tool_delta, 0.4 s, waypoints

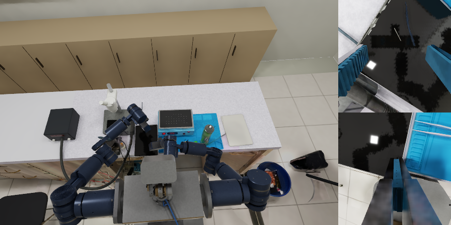R -97 1246 451, -29 94 16, 94 25 24, 0. L -199 1241 607, 10 99 8, 64 0 -77, 61. Camera 1313, -2 86 51, 100 2 0

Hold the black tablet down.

R500495503500499501500 L505502504499501504501
